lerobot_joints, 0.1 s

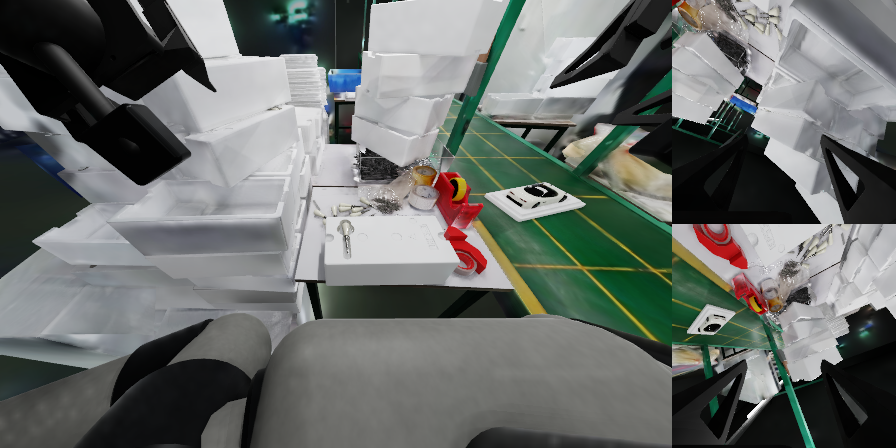R joints 46 91 135 -123 34 -35 -99, 324 -243 439, 77 1 -63, 29 89 36, 89. L joints 45 88 134 -125 34 -33 -99, 321 251 436, 78 0 -63, -33 86 -40, 89. Torso joints 509. Base. Camera 65 61 493, 70 1 -71, 0 -100 -1
{"right_j1.pos": 46.0, "right_j2.pos": 91.4, "right_j3.pos": 134.6, "right_j4.pos": -122.7, "right_j5.pos": 33.9, "right_j6.pos": -35.4, "right_j7.pos": -99.1, "right_grip.pos": 99, "left_j1.pos": 45.3, "left_j2.pos": 88.4, "left_j3.pos": 134.2, "left_j4.pos": -124.6, "left_j5.pos": 33.7, "left_j6.pos": -32.8, "left_j7.pos": -98.6, "left_grip.pos": 99, "t1.pos": 508.6, "forward.pos": 0.0, "left.pos": 0.0, "turn_left.pos": 0.0}

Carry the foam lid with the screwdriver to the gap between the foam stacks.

{"right_j1.pos": 46.0, "right_j2.pos": 91.4, "right_j3.pos": 134.6, "right_j4.pos": -122.7, "right_j5.pos": 33.9, "right_j6.pos": -35.4, "right_j7.pos": -99.1, "right_grip.pos": 99, "left_j1.pos": 45.3, "left_j2.pos": 88.4, "left_j3.pos": 134.2, "left_j4.pos": -124.6, "left_j5.pos": 33.7, "left_j6.pos": -32.8, "left_j7.pos": -98.6, "left_grip.pos": 99, "t1.pos": 508.6, "forward.pos": 0.0, "left.pos": 0.0, "turn_left.pos": 0.0}
